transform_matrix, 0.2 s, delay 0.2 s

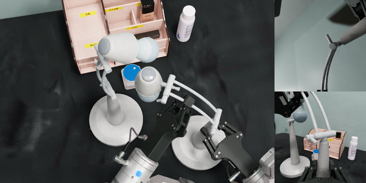R 374 -148 177, 84 55 2, 55 -84 1, 27. L 398 -77 332, 69 -65 32, 61 28 -74, 7. Camera 181 49 1003, 34 -4 -94, -11 -99 0
right matrix: -0.018 0.549 0.836 0.374 -0.006 -0.836 0.549 -0.148 1.000 0.005 0.018 0.177; gripper: 0.027
left matrix: -0.396 0.610 0.686 0.398 -0.702 0.281 -0.655 -0.077 -0.592 -0.741 0.317 0.332; gripper: 0.007

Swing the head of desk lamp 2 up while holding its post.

right gripper: 0.015
left matrix: -0.243 0.773 0.586 0.381 -0.544 0.392 -0.742 -0.111 -0.803 -0.499 0.325 0.357; gripper: 0.003
